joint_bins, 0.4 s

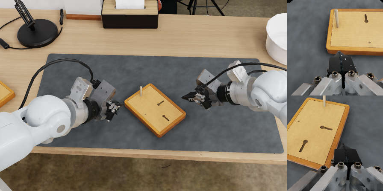R joints 23 48 -71 71 71 -17 -32, 671 -95 60, 38 66 -65, 87 -50 0, 0. L joints -19 -38 67 -92 -85 25 -3, 642 98 58, 59 -49 -64, -64 -77 0, 0. Camera 78 17 841, 61 2 -79, 3 -100 0

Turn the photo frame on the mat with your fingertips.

117 130 125 125 125 141 132 0 139 118 132 141 134 115 129 0
